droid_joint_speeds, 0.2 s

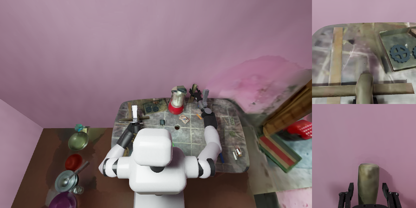R joints 39 30 -33 -38 56 -12 22, 717 -320 153, 96 26 -7, 24 -94 -24, 59. L joints -11 24 32 -100 -70 45 58, 473 179 23, 57 5 -82, 9 -100 0, 33. Camera -165 -9 1294, 54 2 -84, 0 -100 -2

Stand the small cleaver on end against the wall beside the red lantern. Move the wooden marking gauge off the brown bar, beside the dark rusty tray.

[-0.02, 0.01, 0.01, -0.02, 0.00, 0.01, -0.01, 0.15, 0.00, 0.00, 0.00, 0.00, 0.00, 0.00, 0.00, 1.00]
